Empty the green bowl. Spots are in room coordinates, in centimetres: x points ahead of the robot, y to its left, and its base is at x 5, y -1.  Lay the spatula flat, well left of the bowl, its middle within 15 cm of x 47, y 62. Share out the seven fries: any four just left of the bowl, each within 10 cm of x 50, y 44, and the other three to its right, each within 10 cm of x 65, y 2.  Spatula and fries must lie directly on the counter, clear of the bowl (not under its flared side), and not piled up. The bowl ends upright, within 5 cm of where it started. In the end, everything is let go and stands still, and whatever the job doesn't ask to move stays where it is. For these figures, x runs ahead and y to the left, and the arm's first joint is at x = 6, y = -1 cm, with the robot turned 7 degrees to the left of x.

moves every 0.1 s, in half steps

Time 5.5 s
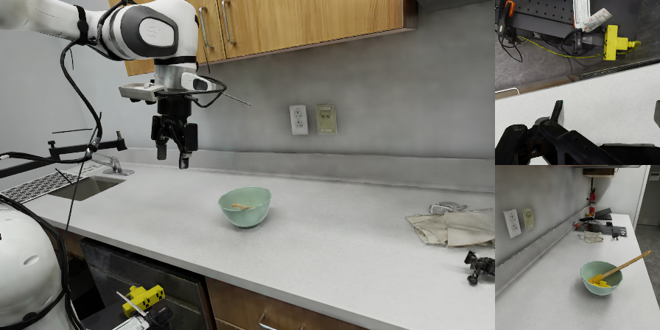C518 R445544418475596490428488568088e383464336

R514518515501494498460
R528534528505488497460
R553566552510472491460
R573592569513458486462
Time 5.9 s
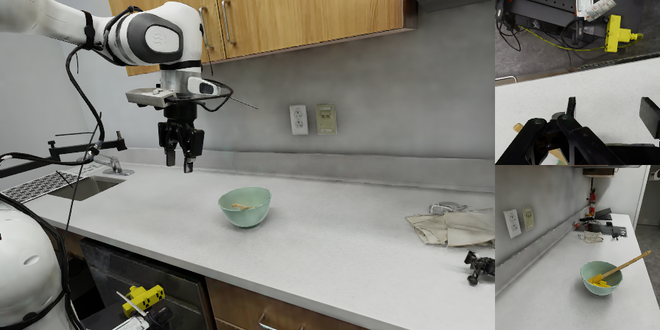C518 R449549423479597493423487563060e386463338

R588610582516442481472
R594616588515432477482
R599616591514428475492
R600612595512426474500
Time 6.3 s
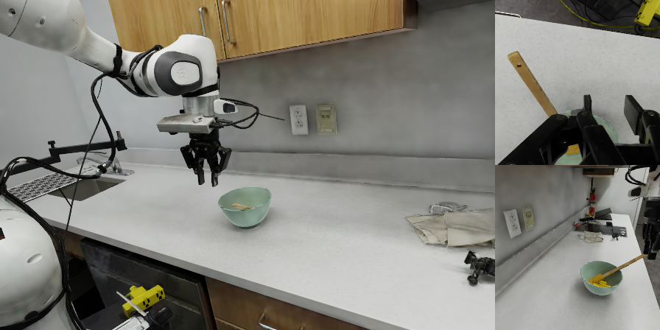C518 R463566435491600498407492536037e396462348

R600604593509434479500
R600596593506442484500
R589576584502460491500
R578560574500474494500
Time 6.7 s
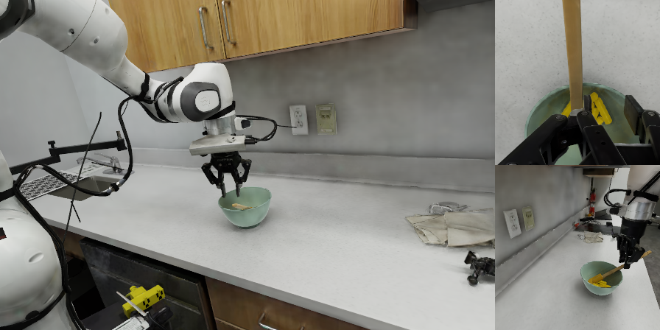C518 R474580447498600500401498511037e408463361

R557536551499486496500
R539516531499492496500
R527500515499494496500
R519492507501496496500
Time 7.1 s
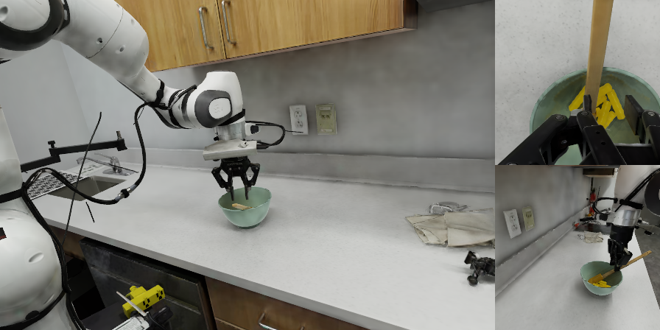C518 R478584452498600500400498508037e414465367

R516490504
R513492501
R511494501
R506496500
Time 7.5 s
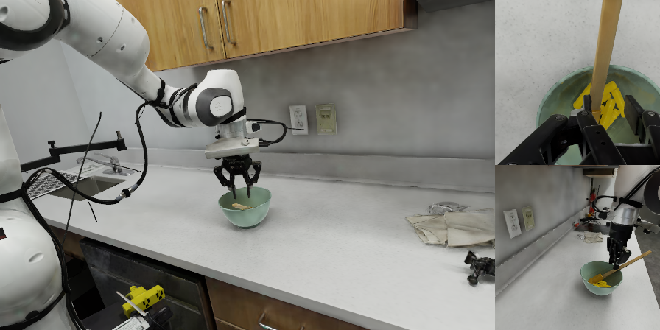C518 R480583452500600500400500506037e414465367

hold
hold
hold
hold
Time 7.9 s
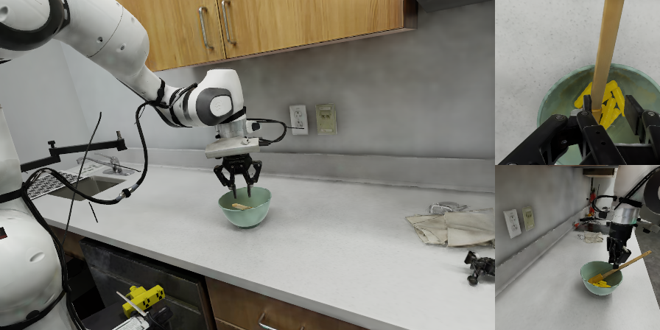C518 R480583452500600500400500506037e414465367

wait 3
R505520505500504500500
R509542510498510501500
R509558510498510501500
R506568509498508501500
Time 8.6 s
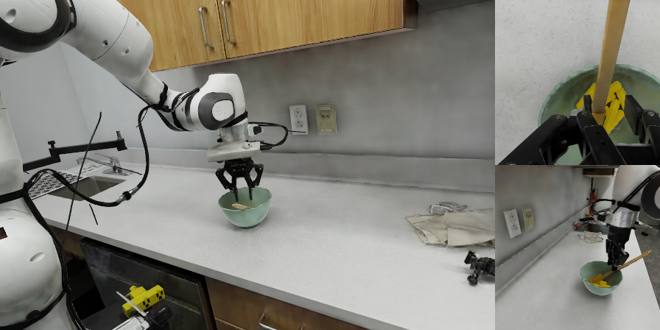C518 R481587453500600500400500507037e416466369

R504562507498506501500
R502552506
R501532502
R501518502
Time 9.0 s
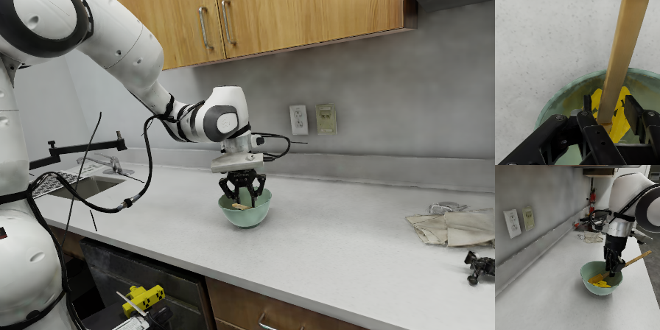C518 R482594453500600500400500507037e419468372

R498508501
hold
hold
hold
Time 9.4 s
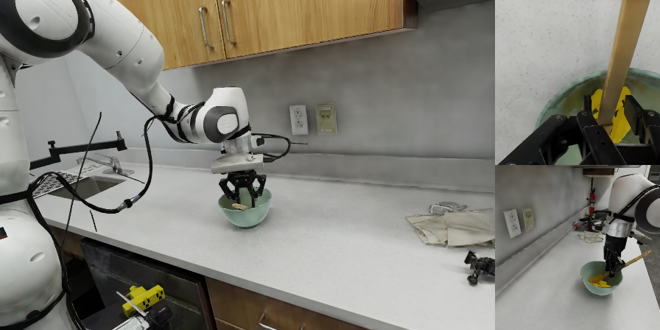C518 R482594453500600500400500508037e419468373

hold
hold
hold
hold
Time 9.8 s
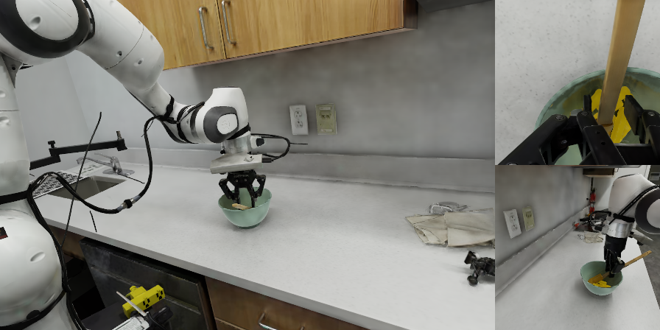C518 R482595453500600500400500510037e419468373

hold
hold
hold
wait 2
R500498500500500500463
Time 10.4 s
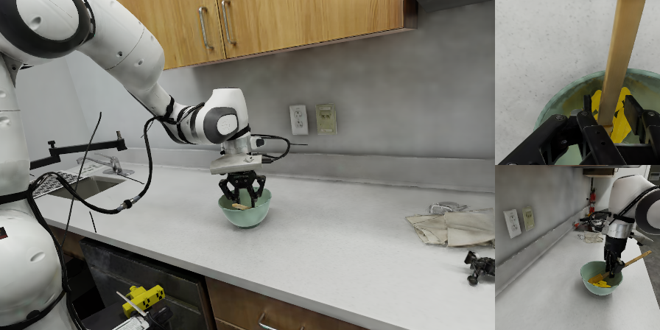C518 R482595453500600499400500510036e419468373

R500498500500500500463
R500498500500500500465
R500498500500500500476
R500498500500500500483
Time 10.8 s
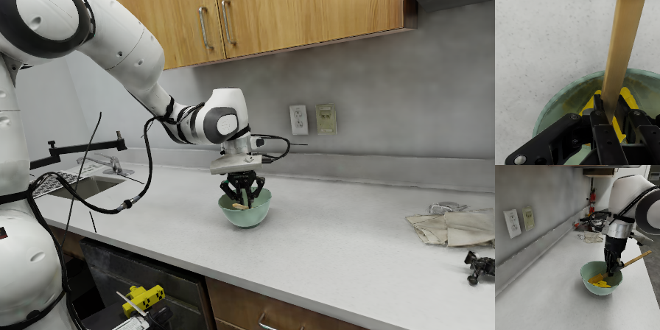C518 R482595453500600500400500510017e419468372

R500498500500500500483
R500498500500500500483
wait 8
R499472488504500501490
R498448478508500500490
R492416469524500498490
R481394462539500498490
R455410487551498499490
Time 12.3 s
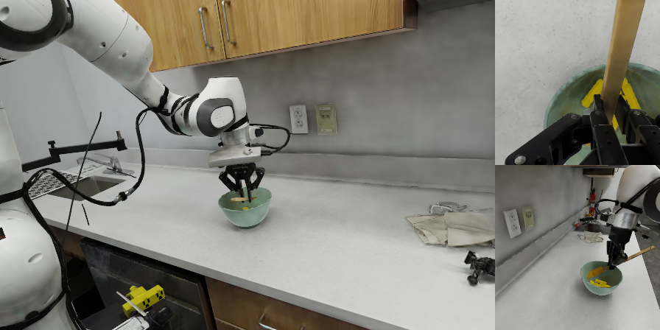C518 R482585453502599510401501511017e414465366

R437434511557496497490
R417468545559494494490
R407492569559492494490
R395504595542490495490
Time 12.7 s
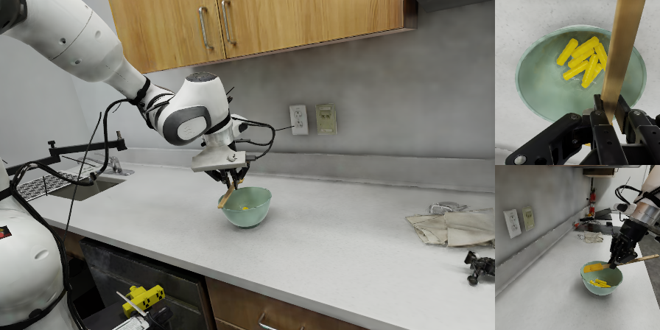C518 R471579461503592539400499510017e405462358

R391510608526490497490
R388508623514488496490
R390510636508488500490
R394514645504490501490
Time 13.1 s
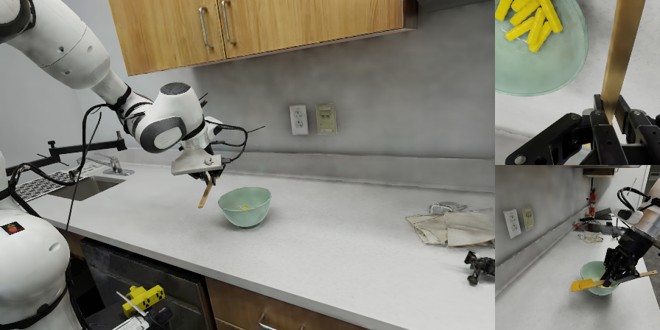C518 R453579477502589546400501502017e404463362

R400518649502492501490
R402530649502492501490
R399542648501492502490
R396558642501492502490
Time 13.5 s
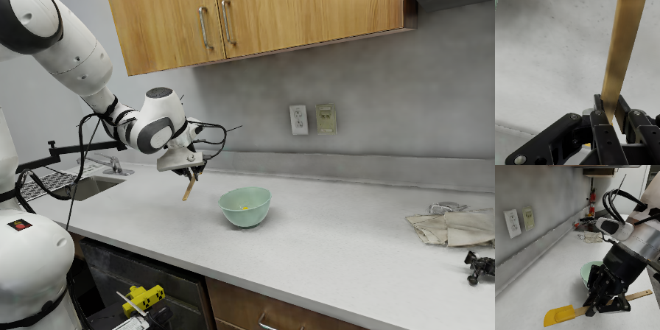C518 R435581496499589546400501497017e406466373

R393568639501492502490
R391582633501494502490
R392590629501496502490
R412602611
